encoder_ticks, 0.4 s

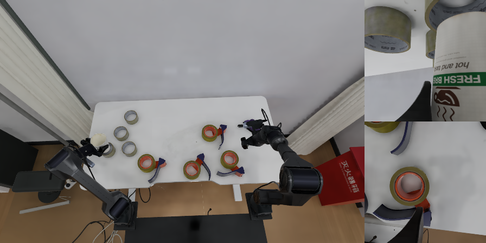R joints -6 82 -41 5 41 -17, 262 -320 236, 19 2 -98, 14 -99 0, 89. L joints 53 132 -67 -74 60 -33, 359 482 127, 63 -49 -60, 60 80 -2, 73. Camera -100 35 1180, 47 -1 -88, -6 -100 -2
1982,2977,1580,2100,2517,1859,89,2656,3554,1288,1207,2729,1669,73

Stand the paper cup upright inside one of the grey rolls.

1982,2977,1580,2100,2517,1859,90,2657,3565,1275,1201,2750,1674,71
